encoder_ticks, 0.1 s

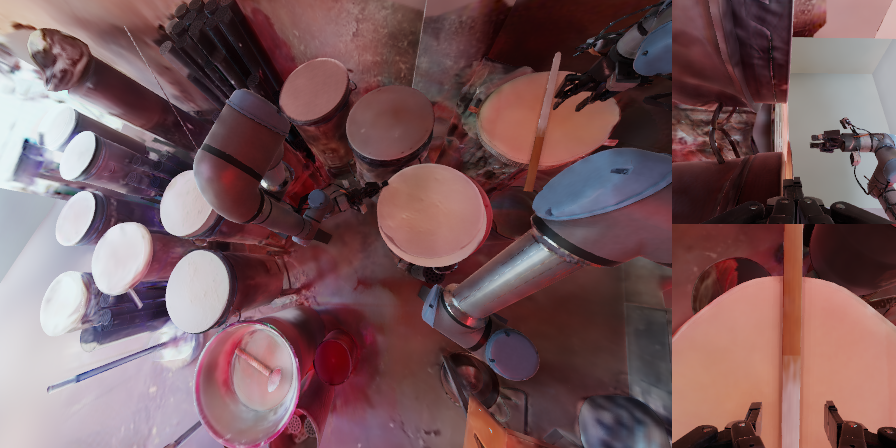R joints 87 -50 60 -100 -90 -13, 765 -357 925, 0 0 -100, -18 98 0, 53. L joints 2 -62 148 -86 42 -90, 343 59 820, 76 -65 -1, 1 1 100, 1. Camera 46 -82 1595, 6 30 -95, 48 -84 -24
3040,1479,2734,910,1025,1905,53,2067,1340,3736,1069,2522,1022,1

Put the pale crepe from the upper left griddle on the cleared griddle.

3040,1479,2734,910,1025,1905,52,2067,1344,3737,1068,2521,1022,0
